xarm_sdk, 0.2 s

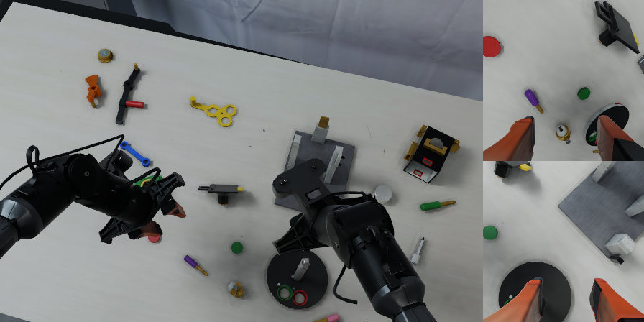R 323 -87 165, 30 18 -94, 65 -76 6, 37. L 277 154 129, 14 -43 -89, 65 -64 41, 46. Camera 68 -32 895, 41 10 -91, 25 -97 0
right.set_servo_cartesian([322.9, -86.6, 164.8, 176.1, -20.4, 41.9])
right.set_gripper_position(315)
left.set_servo_cartesian([277.0, 154.2, 129.3, 155.3, 11.2, 40.4])
left.set_gripper_position(391)

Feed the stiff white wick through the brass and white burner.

right.set_servo_cartesian([341.4, -118.0, 185.6, 175.4, -26.1, 36.0])
right.set_gripper_position(318)
left.set_servo_cartesian([266.1, 132.7, 117.3, 157.7, 18.8, 43.9])
left.set_gripper_position(381)
